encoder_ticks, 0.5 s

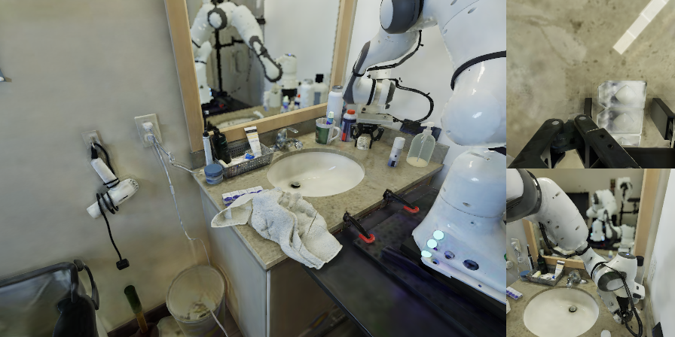R joints -19 44 -18 -106 23 147 -3, 503 -381 1, 0 -1 -100, 77 63 0, 60. Camera -103 602 523, 73 -45 -52, -54 -84 -3
1828,2545,1846,839,2313,3725,2018,60

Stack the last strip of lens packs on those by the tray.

1841,2510,1831,822,2300,3702,2026,20
